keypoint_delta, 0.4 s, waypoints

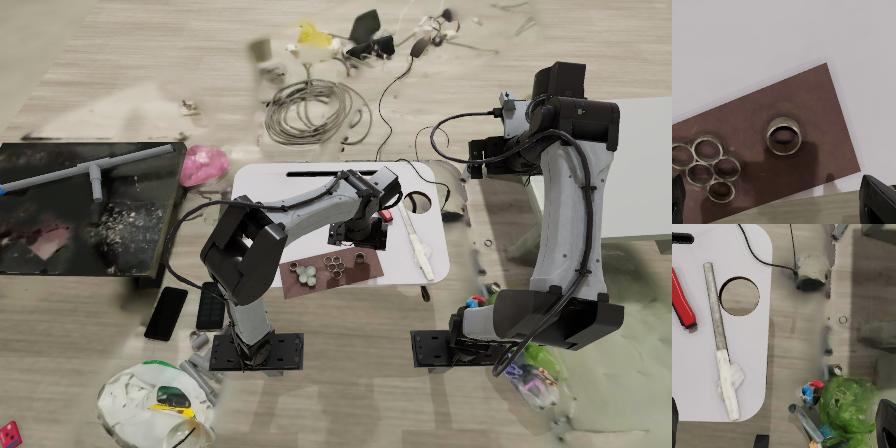R 296 538 441, -1 88 47, 100 -1 4, 98. L 35 766 392, 3 100 9, 99 -2 -15, 84. Camera 848, -2 86 50, 100 2 0

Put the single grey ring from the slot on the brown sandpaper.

R500500500 L437462475518487560491482565
